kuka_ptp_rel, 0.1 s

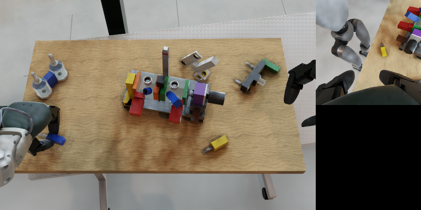R joints -32 -66 -1 0 -2 15 62, 278 -220 248, -34 59 -74, 92 36 -13, 41, tips -28 52 125, -26 100 122, -53 37 50. L joints -47 87 -75 -7 -7 14 13, 282 252 113, -8 -23 -97, 96 -27 -1, 13, tips 16 70 117, 19 92 115, 49 35 46. Camera 1 3 803, 46 3 -89, 1 -100 -3

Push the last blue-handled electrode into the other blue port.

R: GRIP(45.2)
L: PTP_REL {A1 -0.01, A2 0.01, A3 0.02, A4 0.05, A5 0.00, A6 -0.06, A7 0.01}
L: GRIP(0.0)
